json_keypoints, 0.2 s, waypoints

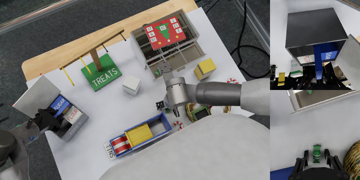R 261 -172 13, 5 -2 -100, -23 -97 1, 38. L 378 189 137, 31 -48 -82, 90 43 8, 12. Camera 123 31 1012, 24 -12 -96, -44 -90 0
{"right": {"points": [255.0, -169.5, 133.1, 267.7, -143.3, 13.2, 254.5, -199.9, 13.5]}, "left": {"points": [340.8, 246.5, 235.3, 391.9, 195.7, 138.0, 363.2, 182.0, 135.4]}}

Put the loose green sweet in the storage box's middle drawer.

{"right": {"points": [255.0, -169.6, 133.2, 267.6, -143.4, 13.2, 254.3, -199.9, 13.5]}, "left": {"points": [343.6, 248.6, 229.9, 387.8, 193.9, 132.1, 369.8, 185.3, 130.8]}}
